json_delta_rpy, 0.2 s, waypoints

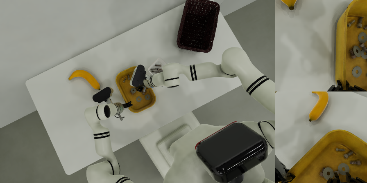R 392 53 58, 26 33 -91, 62 -77 -10, 20. L 318 158 49, -7 -29 -95, -8 -95 29, 9. Camera 273 122 1007, 9 -5 -99, -53 -85 0

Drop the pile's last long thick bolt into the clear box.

{"right": {"position": {"x": 2.0, "y": 6.9, "z": -15.5}, "rotation": {"roll": 0.0, "pitch": 0.3, "yaw": -0.1}, "grip": 0.31}, "left": {"position": {"x": 0.0, "y": 0.1, "z": -0.1}, "rotation": {"roll": -0.1, "pitch": 0.1, "yaw": 0.0}, "grip": 0.08}}
